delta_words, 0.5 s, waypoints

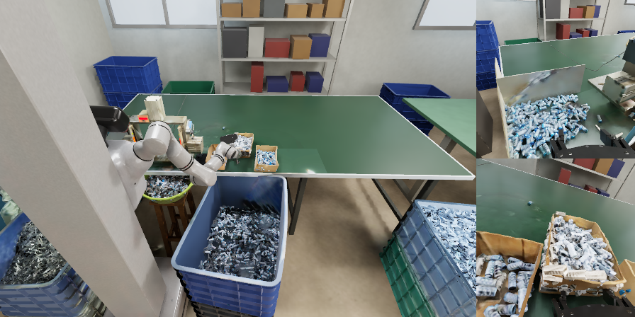R 19 839 1136, 22 63 75, 96 -29 -4, 64. L -908 697 1045, 36 59 72, 90 -2 -44, 64. Camera 876, 0 61 80, 100 0 0

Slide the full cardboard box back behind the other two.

R right 3 up 10 away 39 tipaway 1 tipright 1
